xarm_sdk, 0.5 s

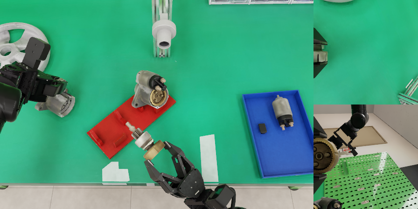R 387 23 161, 62 69 38, 78 -61 -15, 61. L 632 337 97, 55 -26 -79, -49 -87 -5, 28. Camera 155 3 885, 46 3 -89, 2 -100 -2
right.set_servo_cartesian([387.5, 22.5, 161.3, -21.1, -66.0, -108.9])
right.set_gripper_position(481)
left.set_servo_cartesian([632.1, 337.2, 96.9, -176.0, -37.4, -31.9])
left.set_gripper_position(216)

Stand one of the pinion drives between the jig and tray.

right.set_servo_cartesian([387.8, 23.1, 165.0, -20.3, -65.3, -109.6])
right.set_gripper_position(161)
left.set_servo_cartesian([629.6, 340.4, 89.0, -176.3, -36.7, -31.7])
left.set_gripper_position(392)
